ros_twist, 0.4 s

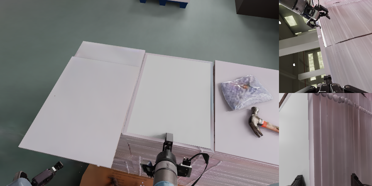R 411 -54 -10, 77 1 -64, -64 0 -77, 88. L 217 342 43, 84 -54 1, 13 19 -97, 0. Camera 132 10 768, 55 12 -83, 21 -98 0

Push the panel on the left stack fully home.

right_twist: {linear: {x: -0.003, y: 0.000, z: 0.000}, angular: {x: 0.00, y: 0.00, z: 0.00}}
right_gripper: {position: 0.087}
left_twist: {linear: {x: 0.015, y: -0.003, z: -0.002}, angular: {x: -0.02, y: -0.01, z: 0.00}}
left_gripper: {position: 0.000}
